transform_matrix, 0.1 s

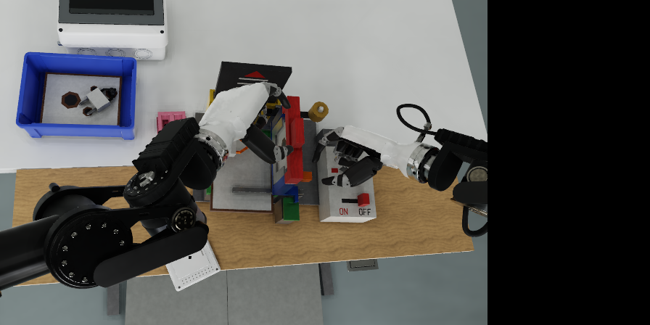R 337 -46 136, -31 90 -30, 95 28 -15, 31, tips -112 113 151, -125 168 165, -106 114 121, -122 112 104, -143 110 95. L 377 35 228, -4 -94 -34, 100 -4 -1, 60, tips 47 99 186, 50 191 196, 52 125 145, 71 129 131, 93 133 126. Camera 153 203 774, 29 -17 -94, -4 -98 17
right matrix: 0.049 0.949 -0.312 0.337 0.327 0.280 0.903 -0.046 0.944 -0.146 -0.297 0.136; gripper: 0.031; thumb: -0.112 0.113 0.151; index: -0.125 0.168 0.165; middle: -0.106 0.114 0.121; ring: -0.122 0.112 0.104; little: -0.143 0.110 0.095
left matrix: 0.004 0.999 -0.036 0.377 0.336 -0.035 -0.941 0.035 -0.942 -0.008 -0.336 0.228; gripper: 0.060; thumb: 0.047 0.099 0.186; index: 0.050 0.191 0.196; middle: 0.052 0.125 0.145; ring: 0.071 0.129 0.131; little: 0.093 0.133 0.126

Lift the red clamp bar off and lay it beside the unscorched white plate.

right matrix: 0.027 0.947 -0.321 0.340 0.345 0.293 0.892 -0.048 0.938 -0.135 -0.319 0.131; gripper: 0.036; thumb: -0.112 0.114 0.151; index: -0.125 0.167 0.165
left matrix: 0.005 0.999 -0.037 0.377 0.336 -0.036 -0.941 0.035 -0.942 -0.008 -0.336 0.228; gripper: 0.058; thumb: 0.047 0.100 0.186
